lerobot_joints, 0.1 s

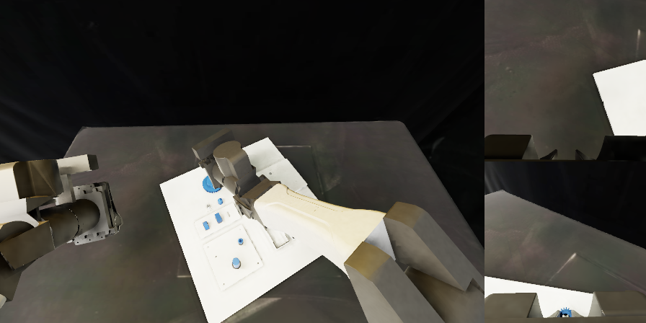R joints 35 128 84 18 0 0, 494 96 45, 74 51 -43, 57 -82 0, 12. L joints 9 81 60 -34 0 0, 329 300 113, 57 9 -82, 15 -99 0, 21. Camera 173 26 553, 56 -3 -83, -7 -100 -1
{"right_j1.pos": 35.4, "right_j2.pos": 127.8, "right_j3.pos": 84.3, "right_j4.pos": 18.5, "right_j5.pos": 0.4, "right_j6.pos": 0.2, "right_grip.pos": 16, "left_j1.pos": 8.6, "left_j2.pos": 80.8, "left_j3.pos": 60.2, "left_j4.pos": -34.1, "left_j5.pos": -0.2, "left_j6.pos": -0.1, "left_grip.pos": 29}

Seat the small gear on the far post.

{"right_j1.pos": 35.2, "right_j2.pos": 128.8, "right_j3.pos": 84.8, "right_j4.pos": 19.0, "right_j5.pos": -0.2, "right_j6.pos": -0.1, "right_grip.pos": 0, "left_j1.pos": 8.6, "left_j2.pos": 80.8, "left_j3.pos": 60.2, "left_j4.pos": -34.1, "left_j5.pos": -0.2, "left_j6.pos": -0.1, "left_grip.pos": 30}
